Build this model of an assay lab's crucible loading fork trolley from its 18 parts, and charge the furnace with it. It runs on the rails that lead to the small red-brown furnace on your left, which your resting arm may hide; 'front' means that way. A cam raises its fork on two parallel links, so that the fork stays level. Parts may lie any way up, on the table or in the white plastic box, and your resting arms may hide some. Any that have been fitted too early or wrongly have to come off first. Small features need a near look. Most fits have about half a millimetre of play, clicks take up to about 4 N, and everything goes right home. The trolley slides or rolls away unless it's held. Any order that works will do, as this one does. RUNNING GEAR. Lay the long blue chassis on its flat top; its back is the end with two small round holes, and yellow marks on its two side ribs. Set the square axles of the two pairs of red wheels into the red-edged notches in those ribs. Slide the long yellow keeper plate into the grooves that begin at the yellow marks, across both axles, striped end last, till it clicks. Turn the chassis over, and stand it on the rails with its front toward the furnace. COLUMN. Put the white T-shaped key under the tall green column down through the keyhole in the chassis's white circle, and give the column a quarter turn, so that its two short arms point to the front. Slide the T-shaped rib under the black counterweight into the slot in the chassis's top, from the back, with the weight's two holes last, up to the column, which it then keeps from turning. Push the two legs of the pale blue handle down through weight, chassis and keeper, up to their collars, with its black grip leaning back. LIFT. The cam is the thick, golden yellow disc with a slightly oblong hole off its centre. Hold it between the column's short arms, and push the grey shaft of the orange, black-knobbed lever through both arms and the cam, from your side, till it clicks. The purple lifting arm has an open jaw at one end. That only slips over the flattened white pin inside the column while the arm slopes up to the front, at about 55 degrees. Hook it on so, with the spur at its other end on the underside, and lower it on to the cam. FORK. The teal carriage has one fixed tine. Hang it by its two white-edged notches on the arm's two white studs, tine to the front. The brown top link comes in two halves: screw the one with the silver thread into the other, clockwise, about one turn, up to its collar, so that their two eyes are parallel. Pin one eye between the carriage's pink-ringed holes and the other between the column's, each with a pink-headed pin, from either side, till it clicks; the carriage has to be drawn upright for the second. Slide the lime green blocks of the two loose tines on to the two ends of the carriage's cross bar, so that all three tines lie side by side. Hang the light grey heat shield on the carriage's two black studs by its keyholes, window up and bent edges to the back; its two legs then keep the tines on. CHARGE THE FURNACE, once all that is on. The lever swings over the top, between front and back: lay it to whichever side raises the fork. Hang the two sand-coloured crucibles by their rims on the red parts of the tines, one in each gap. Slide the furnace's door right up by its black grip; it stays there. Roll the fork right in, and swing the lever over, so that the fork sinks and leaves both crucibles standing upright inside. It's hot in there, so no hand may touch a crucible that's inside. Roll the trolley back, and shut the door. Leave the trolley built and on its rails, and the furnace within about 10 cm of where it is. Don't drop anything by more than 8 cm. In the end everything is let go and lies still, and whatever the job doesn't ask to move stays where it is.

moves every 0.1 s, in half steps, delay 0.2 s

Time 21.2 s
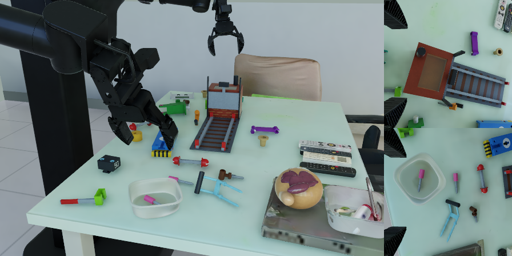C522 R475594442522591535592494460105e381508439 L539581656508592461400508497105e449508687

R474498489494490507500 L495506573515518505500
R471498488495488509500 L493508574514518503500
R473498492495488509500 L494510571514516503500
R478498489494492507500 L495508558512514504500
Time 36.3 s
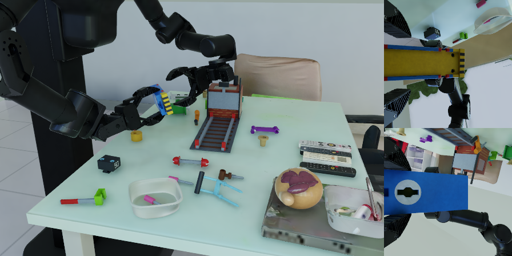C522 R475591537571483569474404503068e387538455 L480590550429517432473404504084e476547640

hold
hold
hold
hold
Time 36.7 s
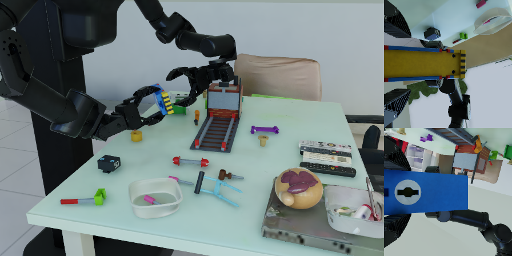C522 R476591537570483569473404503068e387538455 L480590550429517432473404503084e475547640

L485502489
L473506481
L470502480498498501500
L477500481
L482500483
L485498484e502500499
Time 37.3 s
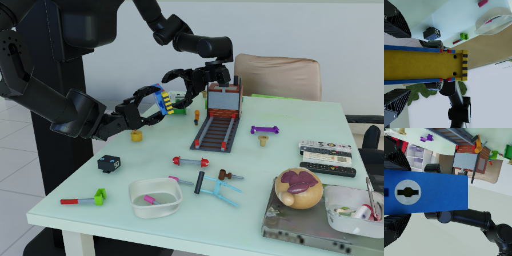C522 R476591537570483569473404503068e387538455 L475592547430518431473404502084e473549640

L488498487e505496502
L493502494
L491502493
L489502489
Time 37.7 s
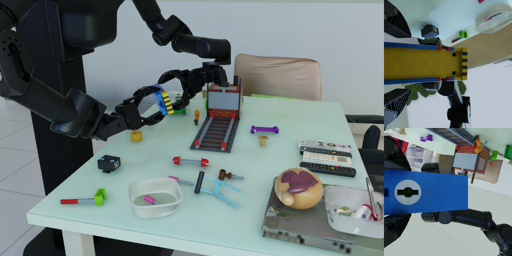C522 R476591537570483569473404503068e387538455 L473592545430518431473404503084e472550639

L487500488
L493498492498500501460
L496496495498500501460e505496502
L499496496498500501460e508496503
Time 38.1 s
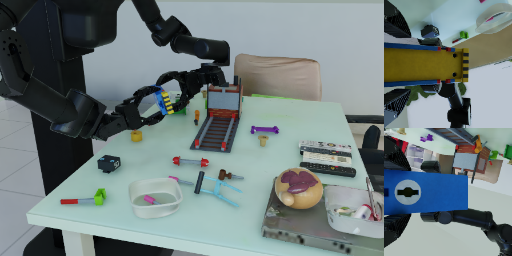C522 R476591537570483569473404503068e387537455 L471593544429518431473404503077e472550639

L499498498500500500460
L499498498500500500460
L499498498500500500460
hold
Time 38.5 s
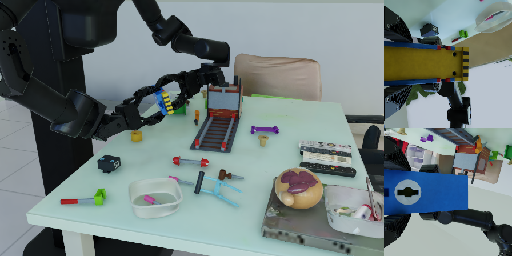C522 R476591536571483569473404503068e387537455 L471592543430518431473404503068e472550639

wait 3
R498500501500500500514
R498500501500500500512
R498500501500500500510
R499504498500502500505
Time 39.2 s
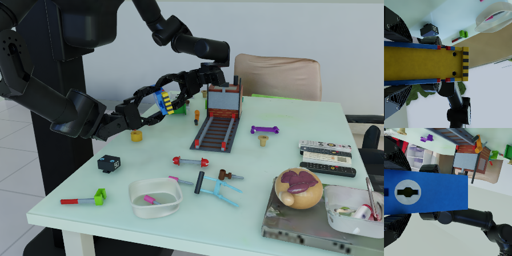C522 R476590537570482569473404503075e387538455 L471592543430518431473404503068e472550639

R499504498
R499504498
hold
hold
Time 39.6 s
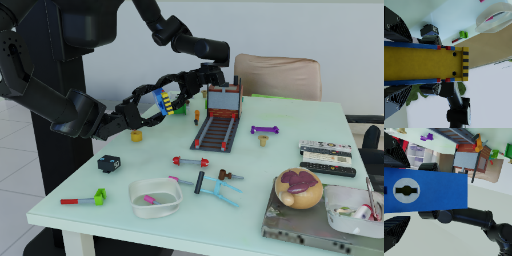C522 R476591537571482568473404503079e387537455 L471592543430518431473404503068e472550639

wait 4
R486504486
R472508474
R468510470
R472508473
R478506477 L515490522498504494490e522478523
R481506480 L529478544496508489490e534462540
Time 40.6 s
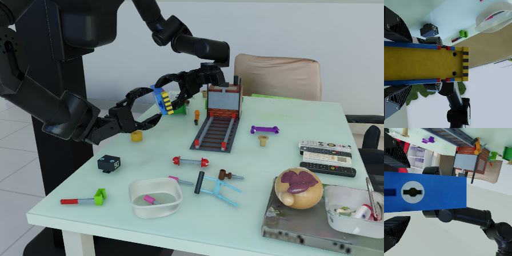C522 R471592532571482568473404503079e385536454 L471592543430518431473404503068e473549640

R489502489 L541476559496508484490
R497500497 L538474556496508484490
L537476554497508486490
L538480556496508484490
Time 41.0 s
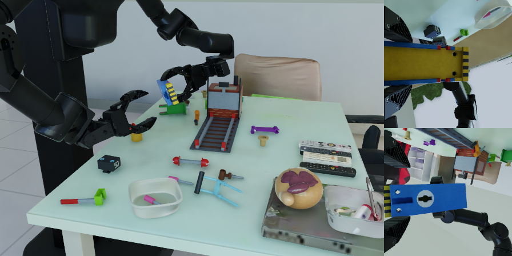C522 R468593529571483568473404504079e384534453 L477587551428520434467406508068e477543646

L538484558496508484490
L541484559496508484490
L541488559496508484490
L542494561496508484490
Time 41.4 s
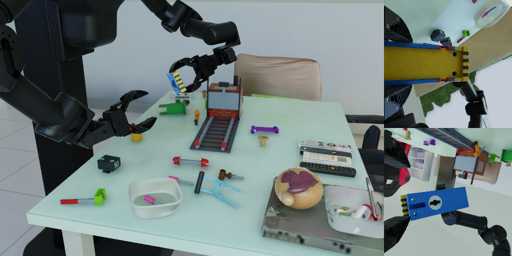C522 R468593529571483568473404504079e384534453 L486582564426525438457411516068e481535655

L542496561496508484490
L544500562496506484490
L544502562496506484490
L543504563497506486490e511464522
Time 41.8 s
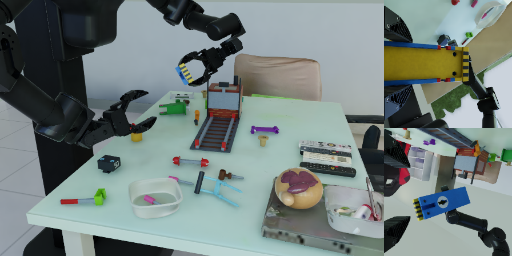C522 R468593529571482568473404503079e384534453 L494580576425530441448418523068e483528660

L543504563496508480490e508458525
L544506566497510471490
L530504546498506479490
L510502520500502478490
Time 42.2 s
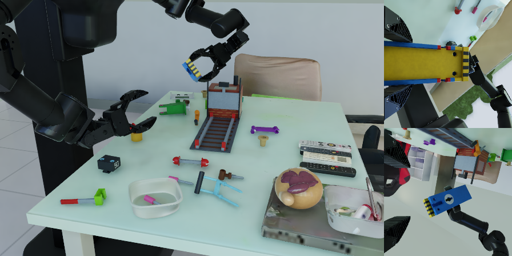C522 R468593529571482568473404503079e384534453 L502580588426540445438427530068e483522665

L499504507500504468490
L479502485502504462490
L462502466505500464490e477458539
L451504453504500466490e480466532
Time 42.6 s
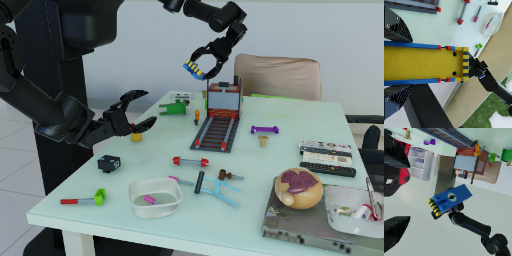C522 R468593529571482568473404503079e384534453 L502581589436555446425442531068e480517671

L450514456505500470490
L457512463503500480490
L463522467503500480490
L468536463505498474490
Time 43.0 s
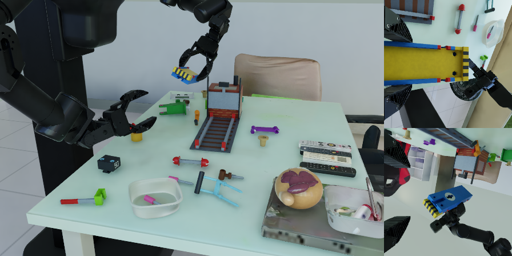C522 R468593529571482568473404503079e384534453 L493583580449568447414458530068e477512675

L459538463504498479490
L462546464503500481490
L466556469503500481490
L466560470502500484490
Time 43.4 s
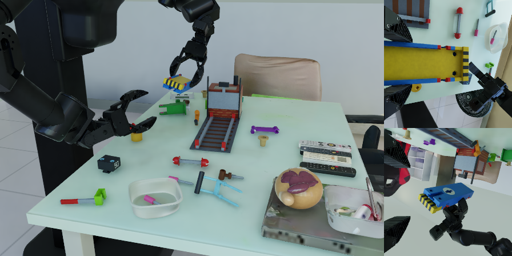C522 R468593529571482568473404503079e384534453 L488589573461576448408471527068e475514675

L468562474501500487490
L473566476502498488490
L474568478502498488490
L476570477504498488490
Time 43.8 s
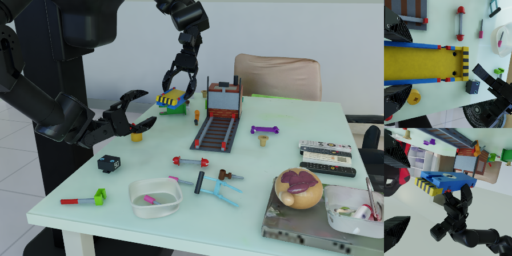C522 R468593529571482568473404503079e384534453 L482603567472581449405483526068e474522672

L477570479504500488490
L477568479502500488490
L477568481503498490490
L477564481503498490490
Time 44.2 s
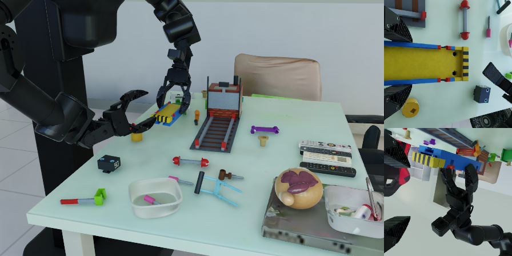C522 R468593529571482568473404503079e384534453 L479615563479584450404491525068e472530668

L481554486501498491490
L488546492502500495490
L493538494502500495490
L497530493
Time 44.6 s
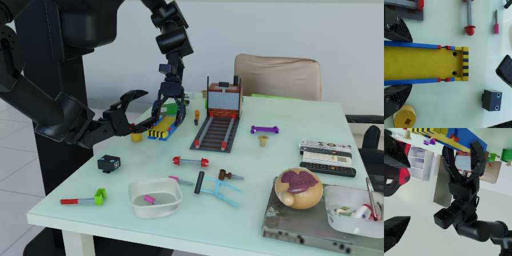C522 R468593529571482568473404503079e384534453 L475626559485586451403497524068e469536664

L496524495
L497518497
L502514499
L502516499
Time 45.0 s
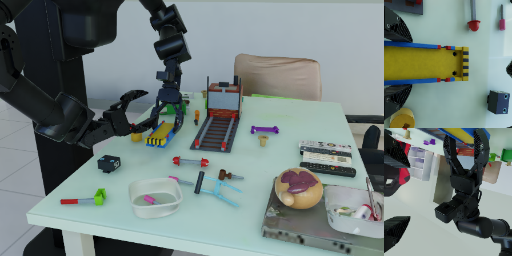C522 R468593529571482568473404503079e384534453 L474632558486586452403498524068e468539661

L503518501
L500518500
L502516499
L502510499
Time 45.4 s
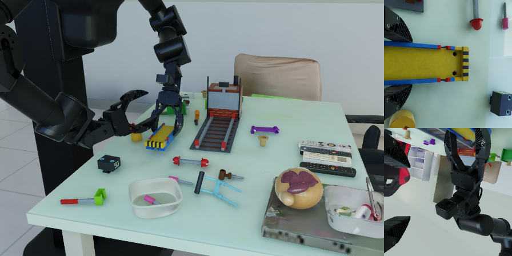C522 R468593529571482568473404503079e384534453 L473634558486586452403498524068e468540661

L503504501
L503502501
L504502500
L504502500
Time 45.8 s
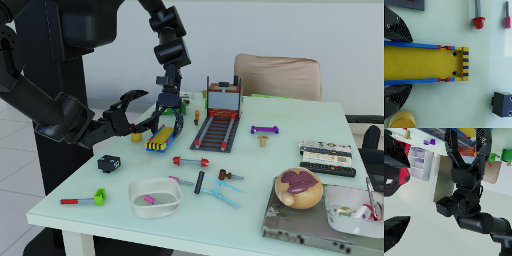C522 R468593529571482568473404503079e384534453 L474636558486586452403498524068e468540660

L503502501
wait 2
L502508499501500497490
L501514497
L499512496
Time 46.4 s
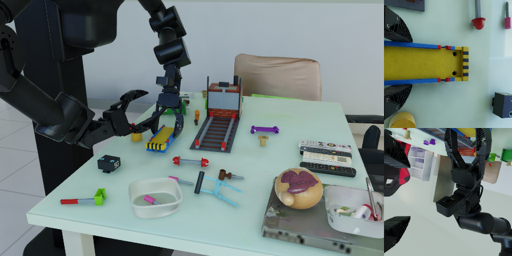C522 R468593529571482568473404503079e384534453 L474636558487587452403499524068e467540660

L499508498
L499506498
L499506498
L500500500
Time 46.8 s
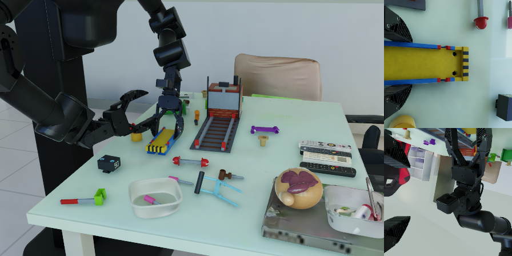C522 R468593529571482568473404503079e384534453 L474638558488587452403499524068e467541659

L500500500
hold
hold
R500508500499504513500
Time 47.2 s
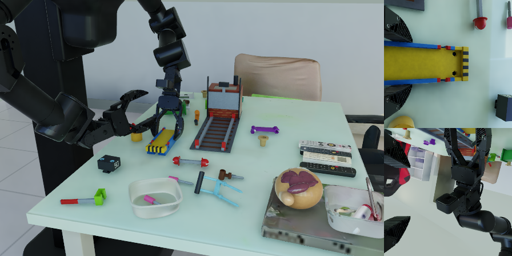C522 R468593529571482568473404503079e384533453 L474638557488587452403500524068e467541659

R501518497500508526500
R497520499500510532500
R496520501500510532500
R497520503501510534500
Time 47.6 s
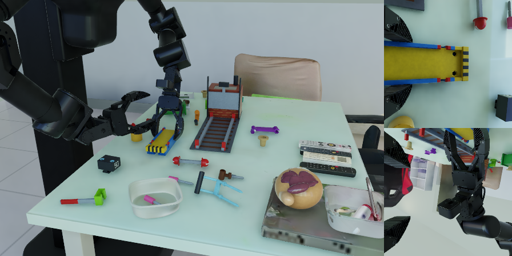C522 R468596528576495564488401505079e383531451 L474638557488587452403500524068e467541659

R498522501499512535500
R498520501499512535500
R496520501500512537500
R498520501499512535500
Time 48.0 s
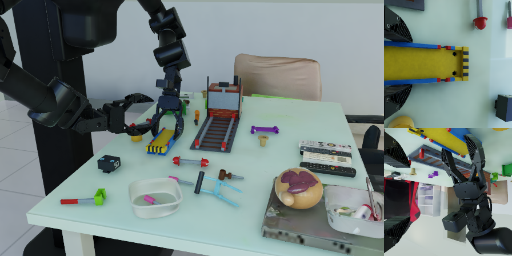C522 R468601528580515557514401506080e381526448 L474638557488587452403500524068e467541659

R499520503499512535500
R499520503500512537500
R501518502499512535500
R500518500499512535500
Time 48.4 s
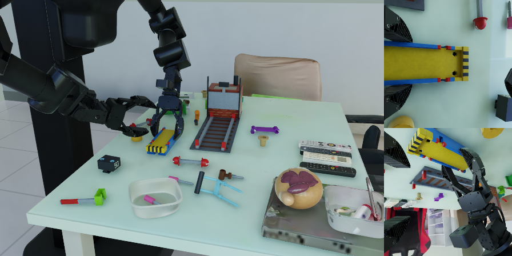C522 R468606528579535551538408505080e380523447 L474638557488587452403500524068e467541659

R498518501501512534500
R501518502501512534500
R501520502499512535500
R505516502498514533500
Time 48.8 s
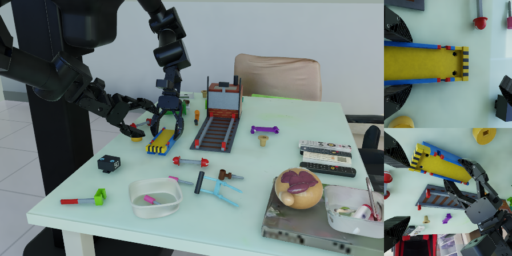C522 R467612527569559543564423501080e380523447 L474638557488587452403500524068e467541659

R505516502500514532500
R506516504501512534500
R507516501499512535500
R510514503500514532500
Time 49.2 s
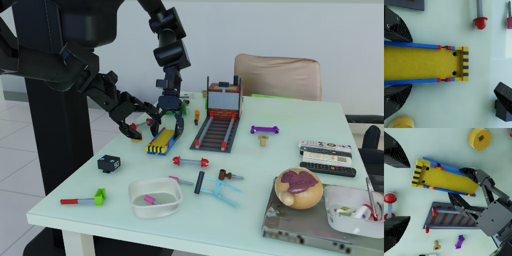C522 R466616527557574536580440496080e381527449 L474638557488587452403500524068e467541659

R509516505500514532500
R508518503500512532500
R508516503500512532500
R506518500499512530500
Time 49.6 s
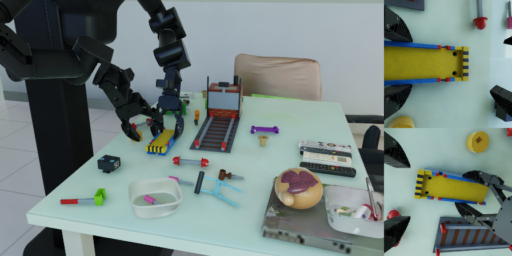C522 R466621527536588531593466487080e386536454 L474638557488587452403500524068e467541659

R506514504500510526500
R503512503499508520500
R505512502499506518500
R503514501499506520500
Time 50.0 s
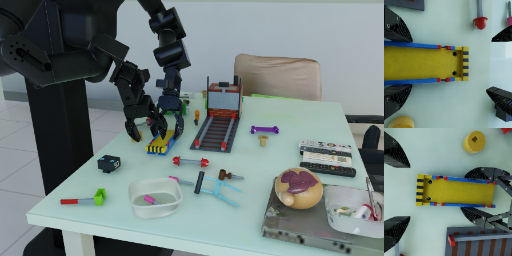C522 R466625526521594528597485480080e393543459 L474638557488587452403500524068e467541659

R505512502499506520500
R503512501499508520500
R503506503500504511500
R503502503
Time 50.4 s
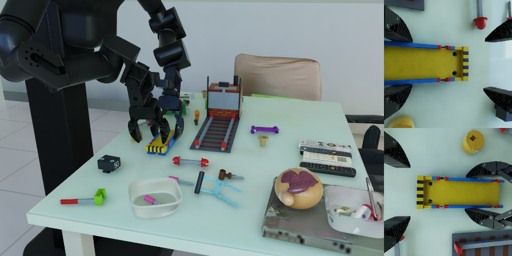C522 R466627526508596526597499476080e398546462 L474638557488587452403500524068e467541659

R497502503
R497502503
R497502503
R497502503
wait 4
R501518504
R503532507
R502530506
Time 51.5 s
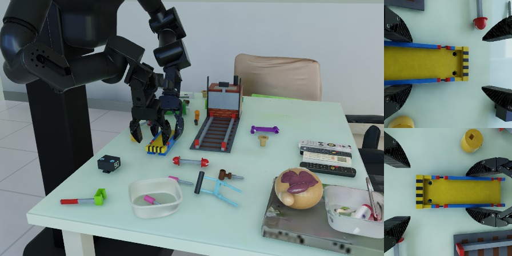C522 R467629527506596527597500476080e401548464 L474638557488587452403500524068e467541659

R503524503
R503522503
R503520503
R503516503
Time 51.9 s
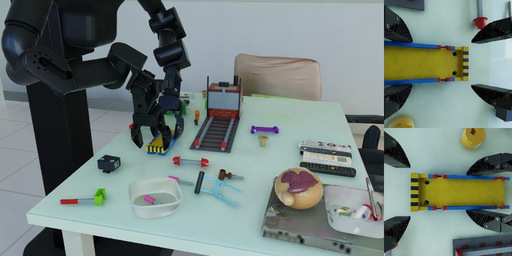C522 R467634528506596527597501476080e401549466 L474638557488587452403500524068e467541659

R503510501
R501510502
R501512504
R501514504
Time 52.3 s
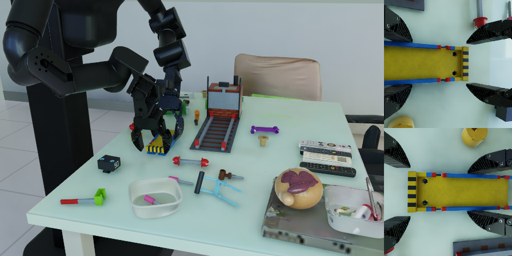C522 R467637529506596527597500476080e401550467 L474638557488587452403500524068e467541659

R503508501498500501460
R502502499498500501460
R504500499500502500460
R501500497500502500460
